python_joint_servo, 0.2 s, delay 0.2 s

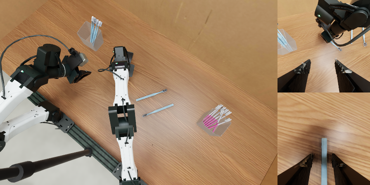R joints 44 150 128 -48 6 18, 432 140 16, 32 17 -93, 42 -91 -2, 35. L joints 6 52 46 -42 19 19, 267 223 218, 66 -25 -70, -35 -94 1, 53. Camera 170 -147 946, 21 15 -97, 62 -79 1
right.servo_j([0.776, 2.624, 2.234, -0.830, 0.098, 0.318])
right.gripper.move(0.035)
left.servo_j([0.111, 0.905, 0.808, -0.740, 0.329, 0.327])
left.gripper.move(0.053)

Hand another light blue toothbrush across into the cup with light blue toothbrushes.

right.servo_j([0.776, 2.613, 2.209, -0.812, 0.110, 0.322])
left.gripper.move(0.054)
